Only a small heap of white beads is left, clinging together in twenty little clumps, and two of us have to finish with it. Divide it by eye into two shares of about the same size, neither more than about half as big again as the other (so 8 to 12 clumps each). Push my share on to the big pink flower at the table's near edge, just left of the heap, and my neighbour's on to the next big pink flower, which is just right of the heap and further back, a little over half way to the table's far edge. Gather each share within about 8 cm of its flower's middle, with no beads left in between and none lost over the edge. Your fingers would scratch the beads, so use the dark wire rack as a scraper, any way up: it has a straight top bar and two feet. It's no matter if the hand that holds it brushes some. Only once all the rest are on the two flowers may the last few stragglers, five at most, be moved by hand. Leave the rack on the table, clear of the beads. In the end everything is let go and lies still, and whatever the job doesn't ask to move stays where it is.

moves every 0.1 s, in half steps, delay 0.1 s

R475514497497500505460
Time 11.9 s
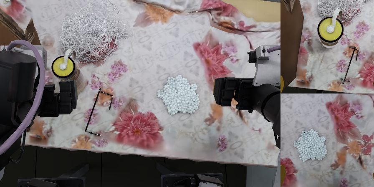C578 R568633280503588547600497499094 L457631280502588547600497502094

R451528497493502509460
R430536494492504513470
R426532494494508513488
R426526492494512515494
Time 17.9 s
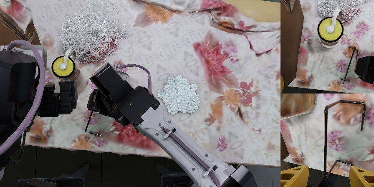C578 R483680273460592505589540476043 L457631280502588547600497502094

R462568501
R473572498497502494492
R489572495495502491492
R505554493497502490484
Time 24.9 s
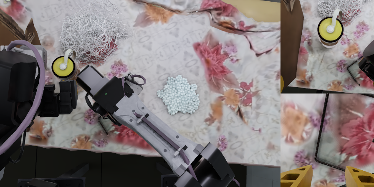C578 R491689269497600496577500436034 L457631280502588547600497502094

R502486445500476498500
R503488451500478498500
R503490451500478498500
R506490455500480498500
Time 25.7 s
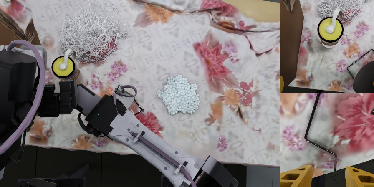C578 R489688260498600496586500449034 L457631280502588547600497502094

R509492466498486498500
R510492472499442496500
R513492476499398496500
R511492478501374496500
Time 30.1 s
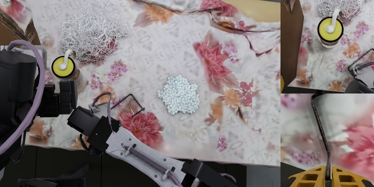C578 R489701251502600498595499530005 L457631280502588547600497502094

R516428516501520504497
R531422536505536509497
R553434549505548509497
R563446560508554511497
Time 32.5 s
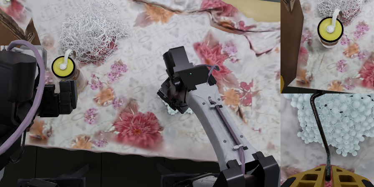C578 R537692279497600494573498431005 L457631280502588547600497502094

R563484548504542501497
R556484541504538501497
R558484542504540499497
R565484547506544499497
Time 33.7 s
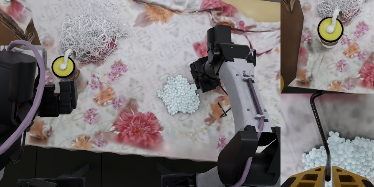C578 R560693296494600497529499404005 L457631280502588547600497502094

R530484516504518499497
R528484514502518500497
R526484515502518500497
R526486515502518500497
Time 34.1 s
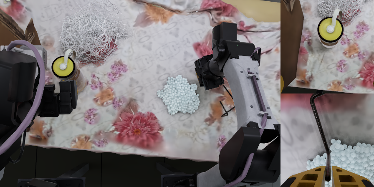C578 R563693298494600498523499403005 L457631280502588547600497502094

R524486513504516499497
R519484509502512500497
R517484508504510499497
R515484508504508499497
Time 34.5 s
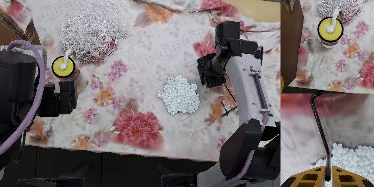C578 R565693299494600498519499402005 L457631280502588547600497502094

R513484506504508499497
R513484504502508500497
R513484506504508499497
R511488505502506500497
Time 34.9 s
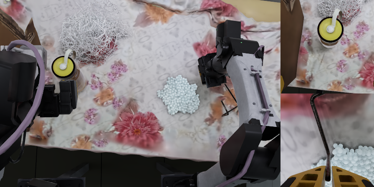C578 R565692299494600498518499402005 L457631280502588547600497502094

R506492503
R502494502
hold
hold
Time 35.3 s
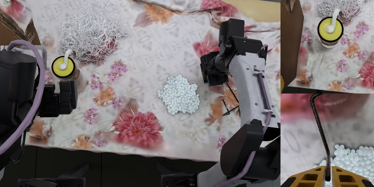C578 R566691300494600499516500401005 L457631280502588547600497502094

hold
R500518498499500494497
R500536500498502488497
R497550494496502482497
R498560484491502481497
R493554481490500483497
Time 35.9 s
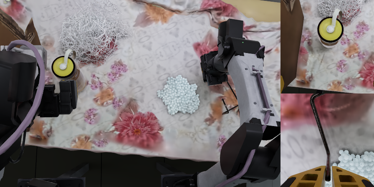C578 R567693301497600502513502401005 L457631280502588547600497502094

R496542482492500485497
R482530472492496489497
R464526461493492491497
R442522445495486495497
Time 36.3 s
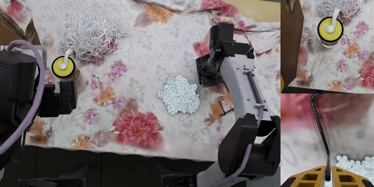C578 R566698300502600500512499401005 L457631280502588547600497502094

R431510443499484494497
R450494457503488495497
R450492459503488495497
R445498453503488495497
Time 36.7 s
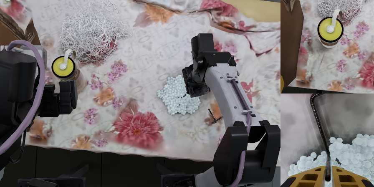C578 R556701293503600496520495402005 L457631280502588547600497502094

R452500456503488495497
R449498455503488495497
R447498451504488497497
R456498458503490495497
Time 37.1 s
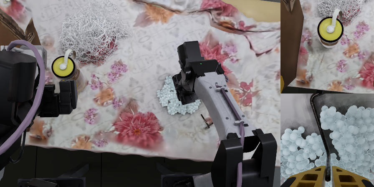C578 R547701286503600496526495404004 L457631280502588547600497502094

R452498456504490497497
R445500451504488497497
R453500456504490497497
R451500454504488497497
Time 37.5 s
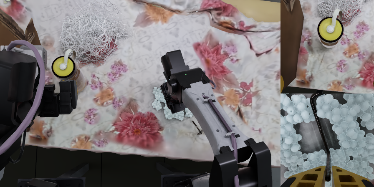C578 R539701280503600496532496405004 L457631280502588547600497502094

R446500449504488497497
R457502453502490498497
R455502454504490497497
R450504448502490498497
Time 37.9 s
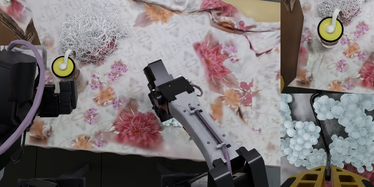C578 R530701274504600497538496408004 L457631280502588547600497502094

R457504453502490498497
R464506485
R467508511502502500497
R461506538502506502497
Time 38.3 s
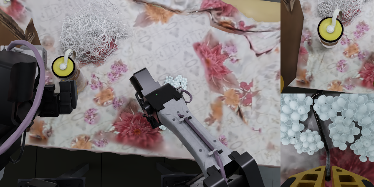C578 R523701270504600497541496409004 L457631280502588547600497502094

R458504560501508504497
R444500530501506504497
R430498494
R446500473
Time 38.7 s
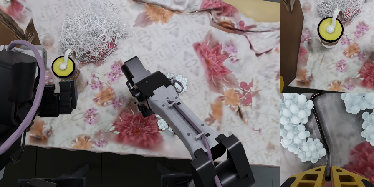C578 R516701278502600499538498407004 L457631280502588547600497502094

R436502464
R432504461
R443506466
R440506464
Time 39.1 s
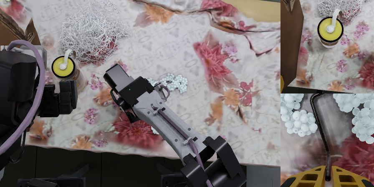C578 R506701274501600499539498408004 L457631280502588547600497502094

R436506462
R445506467
R449504469
R453500470
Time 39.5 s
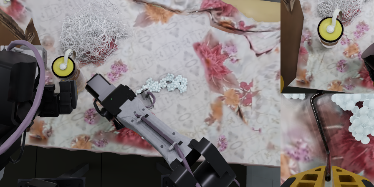C578 R497701269501600499538498408004 L457631280502588547600497502094

R458500474
R469502478
R499492492498500500497
R520480501
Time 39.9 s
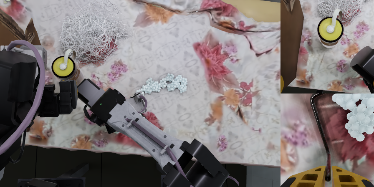C578 R492700267501600499537498407004 L457631280502588547600497502094

R523452505497498506497
R522424511500496512497
R506428511502452514497
R493450507504406512497
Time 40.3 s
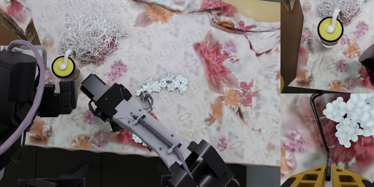C578 R496695267502600495537495407004 L457631280502588547600497502094

R494478499501370506497
R497488494498352502497
R499488494500344502497
R497488496500342502497
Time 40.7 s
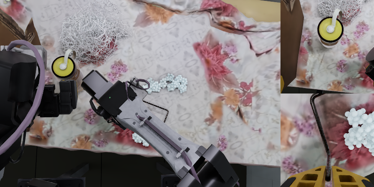C578 R496692268501600495575496434004 L457631280502588547600497502094

R500488498500340502497
R498488498500338502497
R498488498502338502497
R498488498502338502497
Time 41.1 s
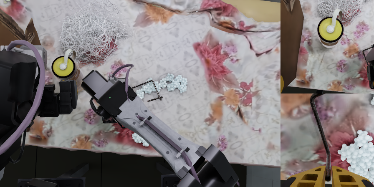C578 R497692268505600495599496512004 L457631280502588547600497502094

R498488498502350502497
R498488498502360502497
R498488498502402502497
R496488499502438502497
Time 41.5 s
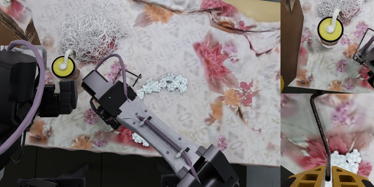C578 R497692268507600497569497572004 L457631280502588547600497502094

R496488499503466504497
R496488499505480503497
R496488499505488503497
R496488499503492504497
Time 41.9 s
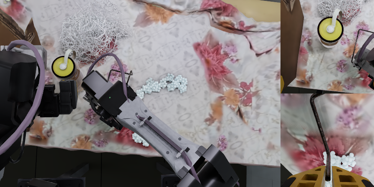C578 R497692268507600498556498583004 L457631280502588547600497502094

R498488498503494504497
R496488501
R498490498
R500496498
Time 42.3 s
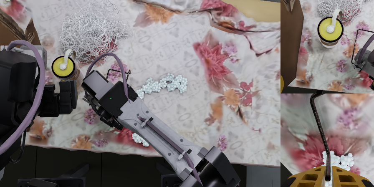C578 R497691268506600499553497585004 L457631280502588547600497502094

hold
hold
hold
R519504505500496500497
R538504511500492500497
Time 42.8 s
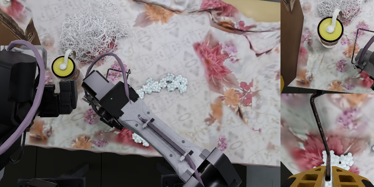C578 R497690268506600500553497585004 L457631280502588547600497502094

R565506517500486500497
R582510523500480500497
R571514520498480500497
R571514518498476500497
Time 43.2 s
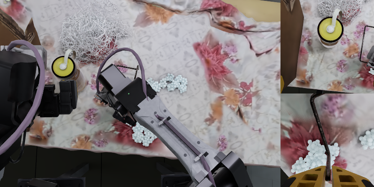C578 R507689272505600501549497587004 L457631280502588547600497502094

R573516520498472500497
R567514515496474501497
R558514512496476503497
R552514509496476503497
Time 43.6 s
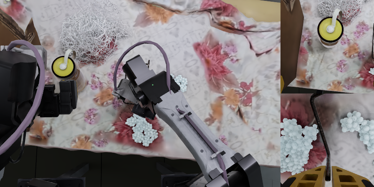C578 R519690276505600502541497591004 L457631280502588547600497502094

R535532503497482505497
R516548498499488506497
R505556489497492506497
R504554483495496505497
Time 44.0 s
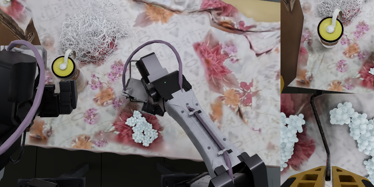C578 R524692279503600504534495594004 L457631280502588547600497502094

R502542488495498505497
R502534488494500503497
R523526491494496503497
R544524494494494501497
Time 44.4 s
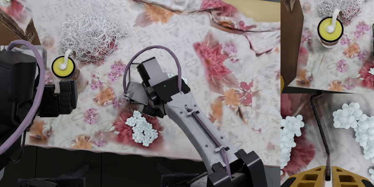C578 R524698278501600505532495595004 L457631280502588547600497502094

R566518497494490501497
R577514501496486503497
R554512498496486503497
R556514496496484503497
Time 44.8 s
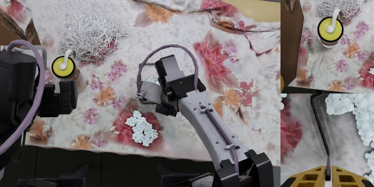C578 R535699279502600503531496595004 L457631280502588547600497502094

R562514495496482503497
R552514495496486503497
R556514498496482503497
R563516499496480503497
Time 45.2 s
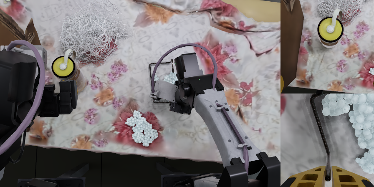C578 R545699281502600504526496597004 L457631280502588547600497502094

R552516499496484503497
R549518507496482503497
R555520519494482503497
R545520518494486503497
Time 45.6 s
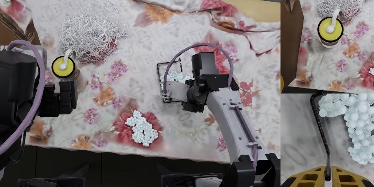C578 R553699282502600504520496598004 L457631280502588547600497502094

R547518532496484503497
R552514539496482503497
R543512534496486503497
R547514534497484505497
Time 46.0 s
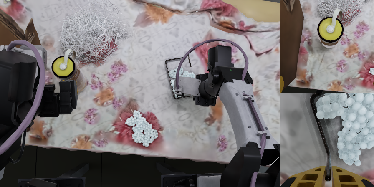C578 R563700287502600505515495599004 L457631280502588547600497502094

R553514535495482505497
R545516530495486505497
R543518536495490505497
R545518544495492505497
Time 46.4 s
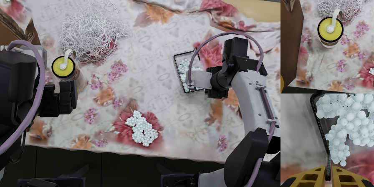C578 R572699293502600505508495600004 L457631280502588547600497502094

R538518539495496505497
R540520541495502505497
R541518549495506505497
R534520544497508505497
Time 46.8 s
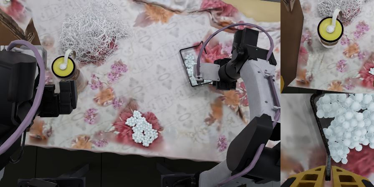C578 R579699300502600504507495600004 L457631280502588547600497502094

R539522545497510505497
R541522549495510505497
R536524541495510505497
R535522501495508505497
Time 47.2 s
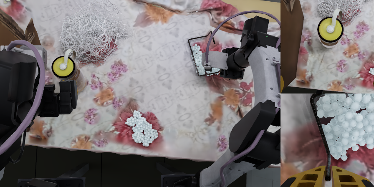C578 R586698309502600505511495599004 L457631280502588547600497502094

R535518465495506505497
R531518447495504505497
R521516432495500505497
R510508452
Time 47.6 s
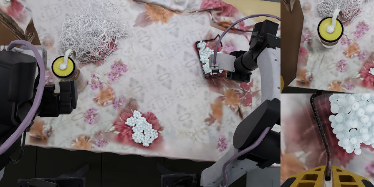C578 R592700304501600502515498599004 L457631280502588547600497502094

R504502471
R489492495
R477480509
R459450512498500500497
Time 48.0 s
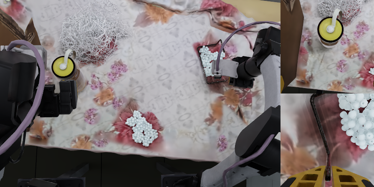C578 R593699300501600502514498599004 L457631280502588547600497502094

R446422516501500496497
R426440508503502495497
R421466499506504497497
R419494485502506500497
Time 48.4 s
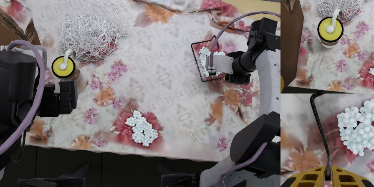C578 R585691301502600501511499599004 L457631280502588547600497502094

R413514468496508501497
R411522468496508501497
R413518470496508501497
R417516471498508502497
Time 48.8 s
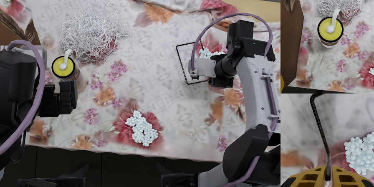C578 R572689298503600502511498599004 L457631280502588547600497502094

R426516474498510502497
R434516475496510503497
R444516477496508501497
R457514484498508500497
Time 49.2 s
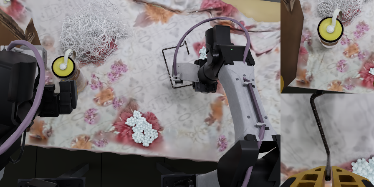C578 R558689294503600502511498599004 L457631280502588547600497502094

R466514485498508500497
R470512486498506500497
R474514485496506501497
R476514487
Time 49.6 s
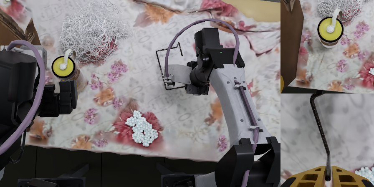C578 R554690293503600502512497599004 L457631280502588547600497502094

R478514487
R476514487
R476514487
R480512489
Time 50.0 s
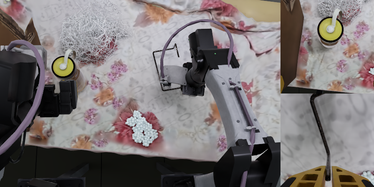C578 R550690292503600502513498599004 L457631280502588547600497502094

R486512490
R493512491
R493512493
R493512493
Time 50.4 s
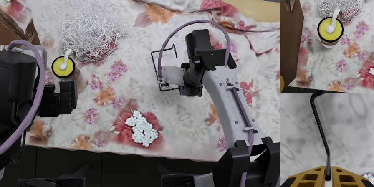C578 R549690292503600502514498599004 L457631280502588547600497502094

R495510493
R497506494
R500504498
hold
